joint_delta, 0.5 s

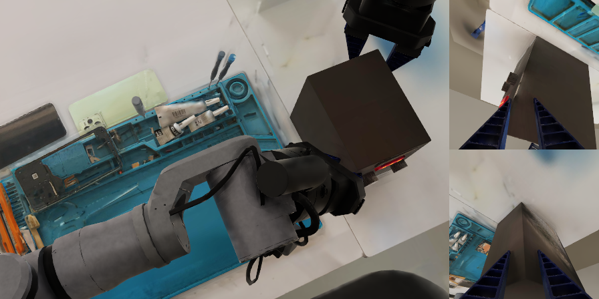R joints -72 -64 63 -59 -105 92 -34, 390 -318 159, -19 19 -96, -71 -71 0, 42. L joints -68 17 -64 -101 57 63 -123, 263 -217 156, 1 -57 -82, 87 41 -28, 35. Camera 170 14 993, 22 -10 -97, -40 -91 0

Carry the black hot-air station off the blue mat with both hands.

R471525527578473528447545 L510512493458457501461539
